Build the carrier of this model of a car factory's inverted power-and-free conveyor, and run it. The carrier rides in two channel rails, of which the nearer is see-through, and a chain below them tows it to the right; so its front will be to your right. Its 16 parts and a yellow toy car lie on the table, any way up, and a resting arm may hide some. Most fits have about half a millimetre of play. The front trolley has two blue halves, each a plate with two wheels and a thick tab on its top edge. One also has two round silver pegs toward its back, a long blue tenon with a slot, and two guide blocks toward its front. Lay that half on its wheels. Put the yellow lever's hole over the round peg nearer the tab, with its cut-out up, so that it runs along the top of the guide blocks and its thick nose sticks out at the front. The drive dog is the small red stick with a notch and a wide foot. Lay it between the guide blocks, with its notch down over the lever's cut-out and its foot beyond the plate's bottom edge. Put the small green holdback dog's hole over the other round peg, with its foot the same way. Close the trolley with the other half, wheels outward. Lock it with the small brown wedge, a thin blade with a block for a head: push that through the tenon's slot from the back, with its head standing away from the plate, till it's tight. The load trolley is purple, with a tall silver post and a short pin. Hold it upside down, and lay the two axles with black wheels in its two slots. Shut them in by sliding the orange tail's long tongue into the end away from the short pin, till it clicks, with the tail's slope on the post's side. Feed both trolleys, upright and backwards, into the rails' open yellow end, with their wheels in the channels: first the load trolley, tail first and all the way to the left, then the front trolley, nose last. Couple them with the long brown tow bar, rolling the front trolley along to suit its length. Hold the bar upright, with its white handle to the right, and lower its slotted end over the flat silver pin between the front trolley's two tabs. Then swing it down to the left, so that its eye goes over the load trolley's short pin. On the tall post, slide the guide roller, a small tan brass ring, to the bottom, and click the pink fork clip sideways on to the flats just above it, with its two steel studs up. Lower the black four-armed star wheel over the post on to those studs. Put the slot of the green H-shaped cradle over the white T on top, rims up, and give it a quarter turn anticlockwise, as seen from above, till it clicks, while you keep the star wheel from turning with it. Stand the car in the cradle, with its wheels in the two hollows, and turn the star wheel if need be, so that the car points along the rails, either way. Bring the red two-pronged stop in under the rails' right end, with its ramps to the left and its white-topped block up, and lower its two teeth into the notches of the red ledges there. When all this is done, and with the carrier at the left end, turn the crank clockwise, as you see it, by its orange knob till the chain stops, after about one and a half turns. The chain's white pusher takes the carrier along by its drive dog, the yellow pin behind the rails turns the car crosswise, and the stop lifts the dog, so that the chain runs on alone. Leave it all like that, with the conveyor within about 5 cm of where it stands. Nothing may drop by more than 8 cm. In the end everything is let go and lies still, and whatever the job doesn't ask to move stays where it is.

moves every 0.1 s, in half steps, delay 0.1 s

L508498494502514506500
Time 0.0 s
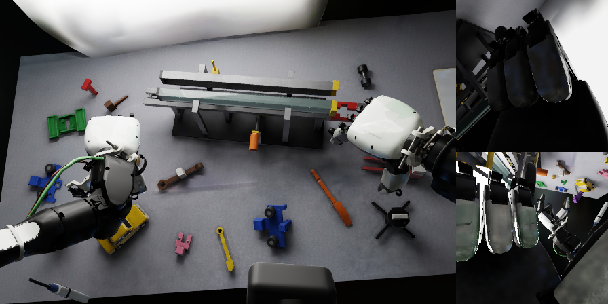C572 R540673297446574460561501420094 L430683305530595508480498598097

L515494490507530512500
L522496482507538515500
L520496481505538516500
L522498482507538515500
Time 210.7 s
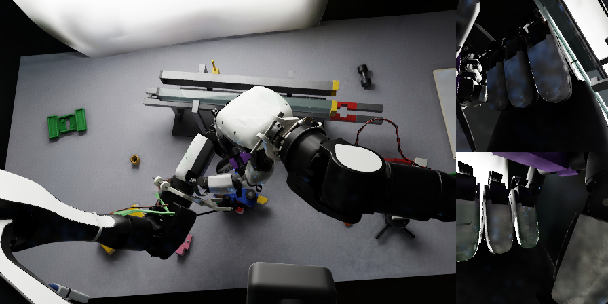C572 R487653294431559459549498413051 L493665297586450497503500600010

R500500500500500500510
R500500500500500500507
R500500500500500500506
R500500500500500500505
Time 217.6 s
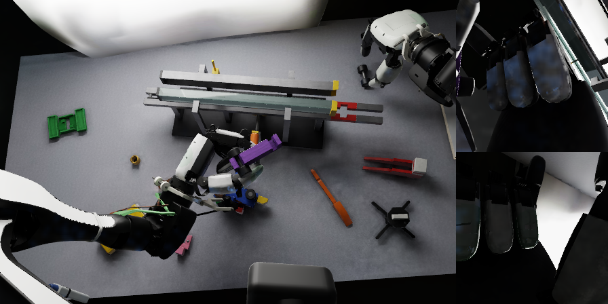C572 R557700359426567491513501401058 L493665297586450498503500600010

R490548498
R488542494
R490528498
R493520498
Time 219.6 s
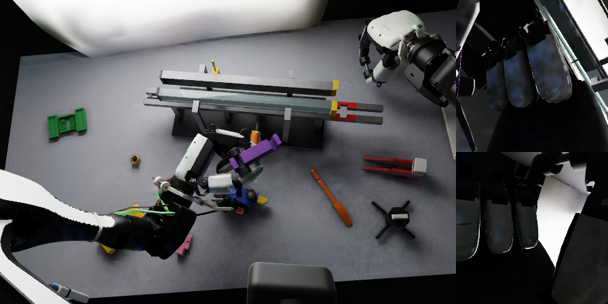C572 R556700359427568490513500401046 L493665297586450498503500600010

R501496502
hold
R490474490502498509490
R479448481502496519490
R469418468504494527490
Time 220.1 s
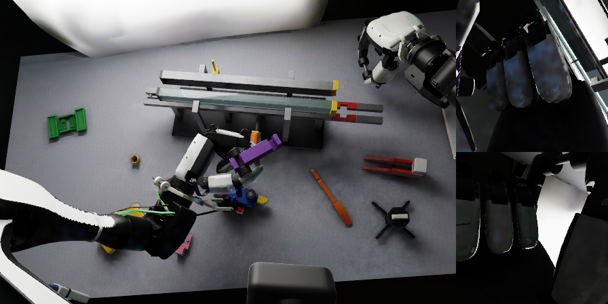C572 R553697356423563489515501401046 L493665297586450498503500600010

R467400460507492531490
R465392451505492535490
R461392446506494536490
R462396443505494535490
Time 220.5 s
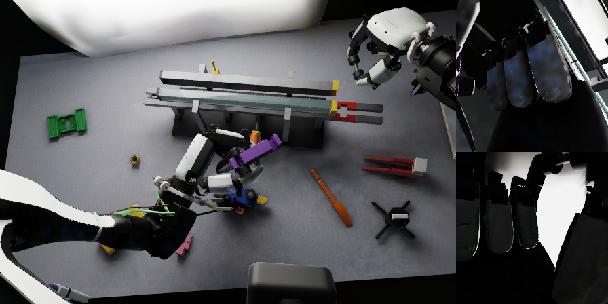C572 R544679348411544487518507402046 L493665297586450498503500600010

R456400440503492536490
R454406437503490536490
R449408434502488537490
R443418430496486537490
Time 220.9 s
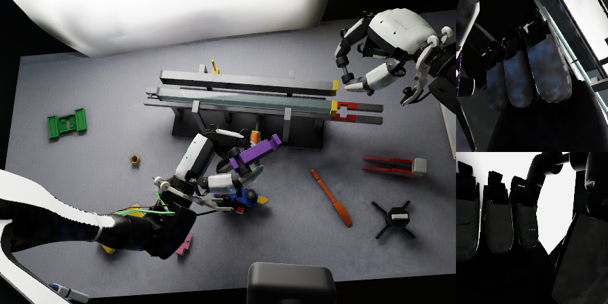C572 R534661336404521481522513403046 L493665297586450498503500600010

R440424430495486535490
R447444435494486531490
R451460440491488528490
R458474449491488520490
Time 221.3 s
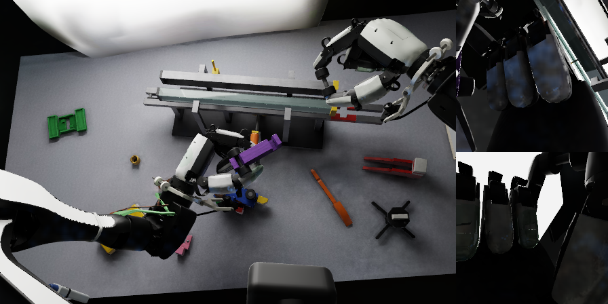C572 R522649324404497472527514405046 L493665297586450498503500600010

R456482446488486520490
R451484447486486521490
R451488450487486519490
R451494450484486518490
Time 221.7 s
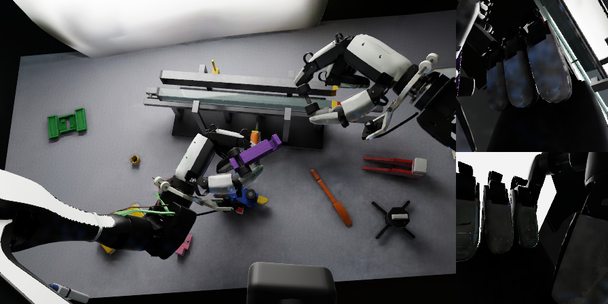C572 R514646315408482465533510406046 L493665297586450498503500600010

R454498450483486517490
R458502454484486515490
R473504470490490510490
R478508476491492508490
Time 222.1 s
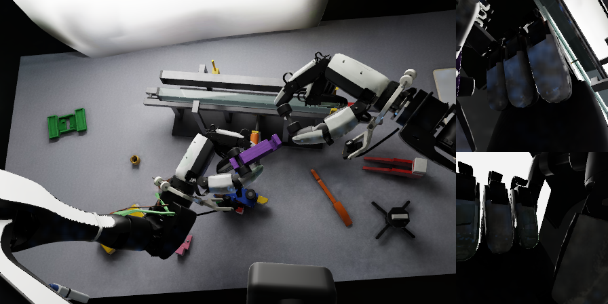C572 R507645307413469460540505409046 L493665297586450498503500600010

R481510480489494506490
R481508480489494506490
R482508481491494505490
R486506486494496505490
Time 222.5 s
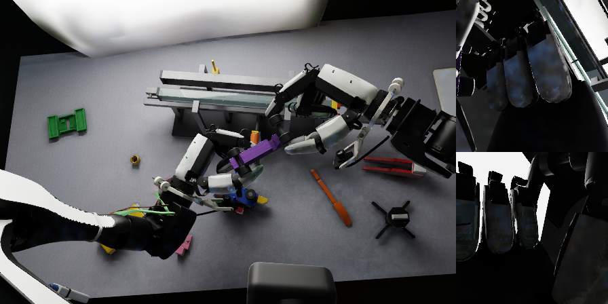C572 R504647304416464460543501410046 L493665297586450498503500600010

R488506489495496504490
R488506489495496504490
R488504489494496502490
R488504489494496502490
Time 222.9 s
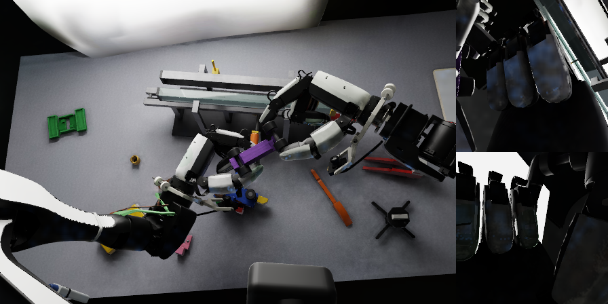C572 R502647302418460459545498411046 L493665297586450498503500600010

R492504494
R496504495
hold
hold
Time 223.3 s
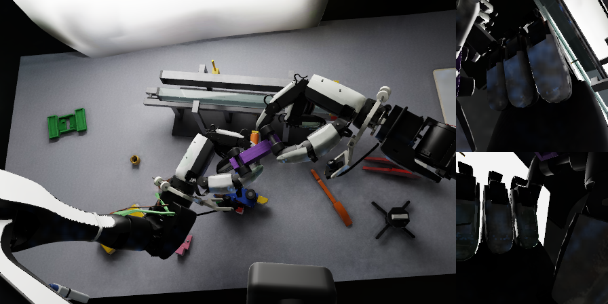C572 R501648301418460459546497411046 L493665297586450498503500600010

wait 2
R497496500497502503490
R497494500494502505490
R499496498495500504490
hold
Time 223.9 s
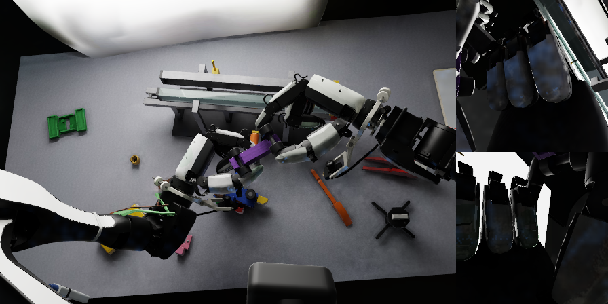C572 R501647301419457461545496411046 L493665297586450498503500600010

hold
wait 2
R501506504
R502510506501502502490
R504512507
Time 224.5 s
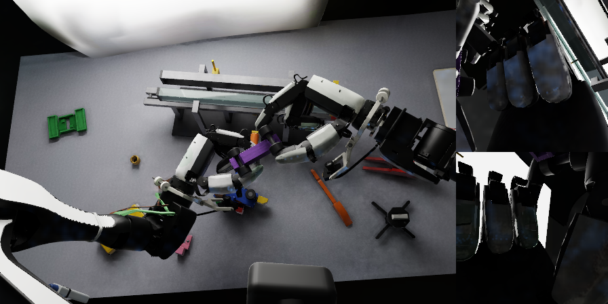C572 R501648301419456461545497411046 L493665297586450498503500600010

R503512503
R501514502
R501514502
R501514502
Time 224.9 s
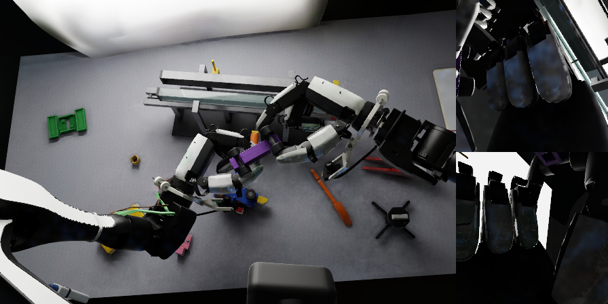C572 R501650301419456461545497411046 L493665297586450498503500600010

R501514502
R501516502
R501516502
R498516501
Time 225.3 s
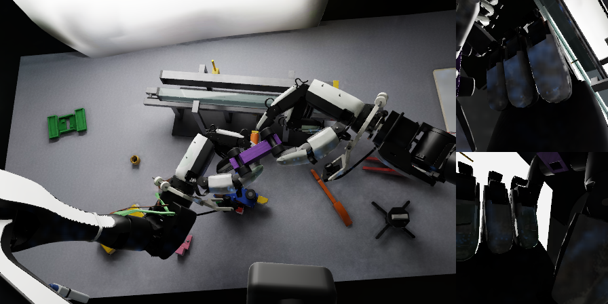C572 R501653301419456461545497411046 L493665297586450498503500600010

R500516503
R501514502
R501508502
R501504502
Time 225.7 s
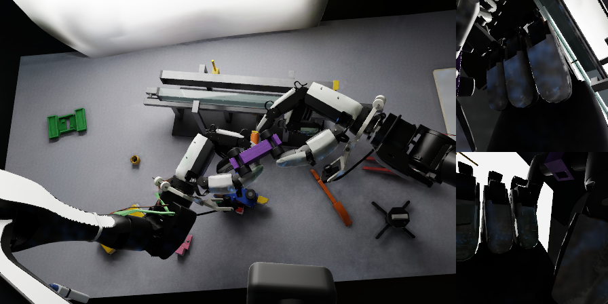C572 R501655301419456461545497411046 L493665297586450498503500600010

hold
hold
hold
R501500502500502500521
R501500502500502500521
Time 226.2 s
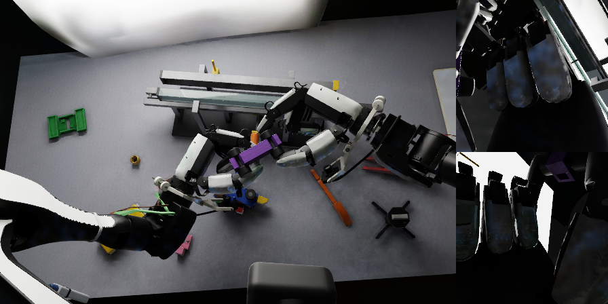C572 R501655301419456461545497411046 L493665297586450498503500600010

R500500500500500500518
R500502500500500500511
R500502500500500500507
R500500500500500500505
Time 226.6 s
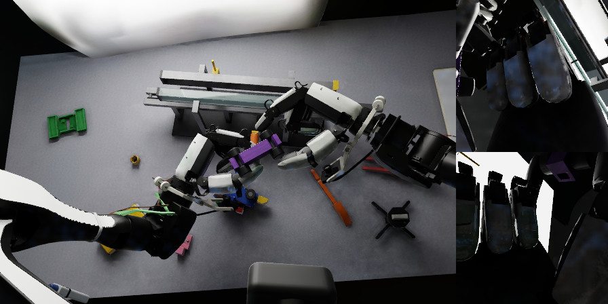C572 R501655301419455461545497411057 L493665297586450498503500600010

R500500500500500500505
R500500500500500500505
R504486502
R508472504
R521450514
R531430519
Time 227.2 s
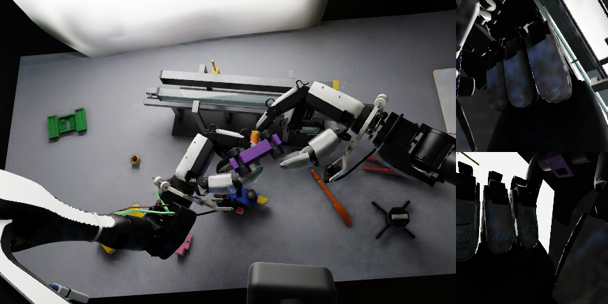C572 R502651301420455461546495411058 L493665297586450498503500600010

R525448518
R514474514
R505494506
hold
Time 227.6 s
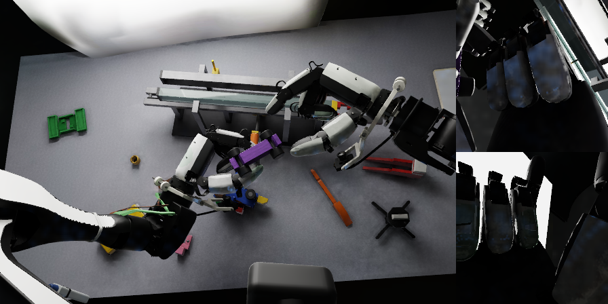C572 R506644304419456462544497410058 L493665297586450498503500600010

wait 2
R507492496515492496500
R516484492529486492500
R521478494536486491500
R523482497538486492500
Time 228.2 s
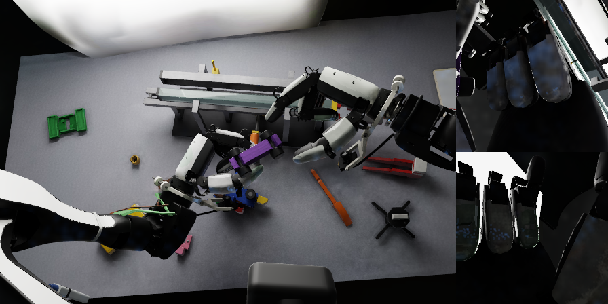C572 R507644301421467448553507415058 L493665297586450498503500600010

R523490494538486492500
R522492492536484494500
R521496491535484492500
R521498494536484491500
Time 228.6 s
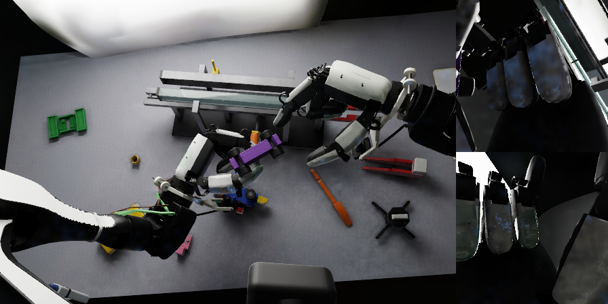C572 R511644299427487433563523426058 L493665297586450498503500600010

R519500492535484492500
R519502492536484494500
R520506489536484494468
R520510489535484492468
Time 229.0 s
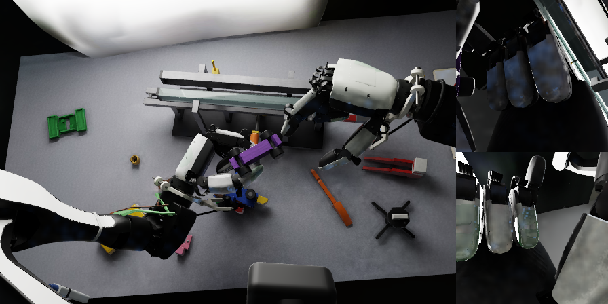C572 R515646296436513424574537444046 L493665297586450498503500600010

R520512489535484492476
R520514489535484492491
R519520485534482491500
R518524480534482491500
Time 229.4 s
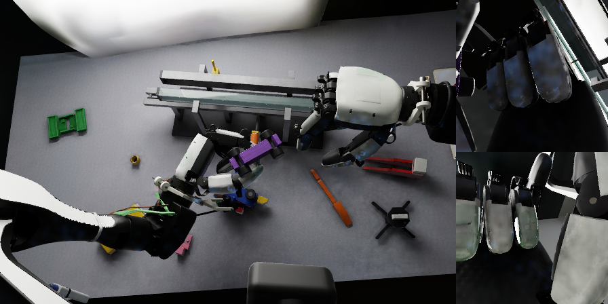C572 R518650294446533423582542461030 L493665297586450498503500600010

R518526480534482491500
R518528480532482492500
R518532480532482492500
R519534482531482490500
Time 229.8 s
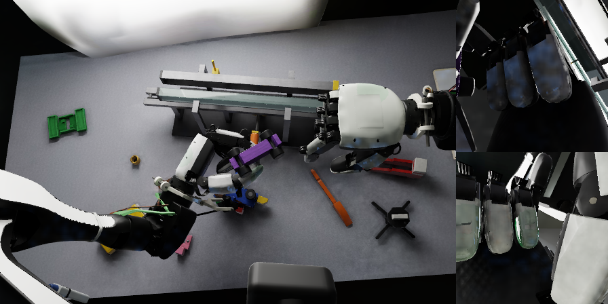C572 R521655292457556429588545482030 L493665297586450498503500600010

R520538481532482489500
R518540480534482491500
R518544478531482490500
R518548478530482489500
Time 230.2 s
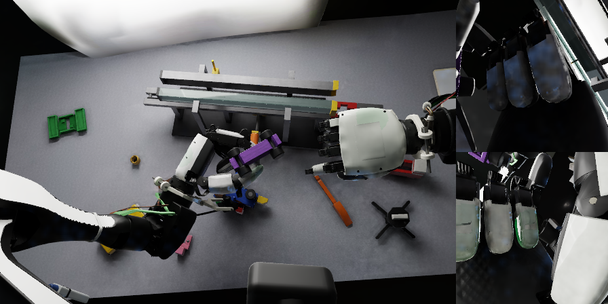C572 R525663289470575441592540504030 L493665297586450498503500600010

R521552478530482489500
R519554476531482490500
R518560475530482489500
R517564473528484487500
